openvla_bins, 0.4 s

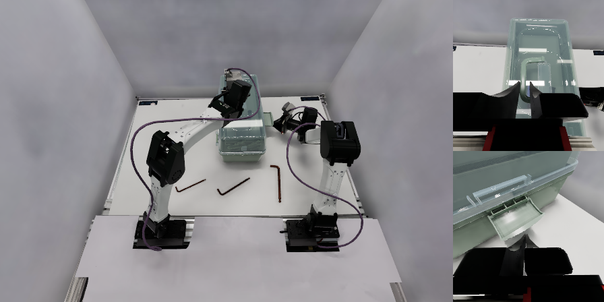R 239 -144 1004, -81 -37 47, 56 -72 40, 0. L 26 -216 855, -2 -55 83, 100 -5 -2, 21. Camera 854, -2 -51 -86

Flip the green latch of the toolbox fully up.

131 116 107 132 122 131 0 128 128 128 128 128 128 66
